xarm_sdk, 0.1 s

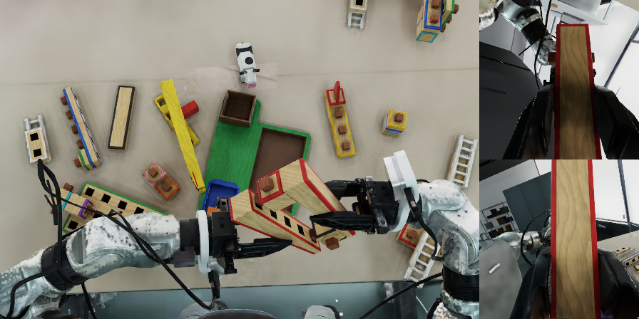R 218 -92 292, -2 98 21, 94 9 -32, 31. L 197 -50 248, 7 -99 -15, 93 12 -34, 31. Camera 78 5 928, 31 -1 -95, -2 -100 0
right.set_servo_cartesian([217.9, -92.2, 292.1, -56.7, -67.3, -29.9])
right.set_gripper_position(325)
left.set_servo_cartesian([196.8, -50.0, 247.7, -114.2, 68.2, 161.2])
left.set_gripper_position(325)

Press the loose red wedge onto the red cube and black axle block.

right.set_servo_cartesian([218.5, -92.7, 291.3, -58.4, -67.1, -27.9])
right.set_gripper_position(0)
left.set_servo_cartesian([196.7, -46.7, 246.3, -114.8, 68.7, 160.8])
left.set_gripper_position(0)
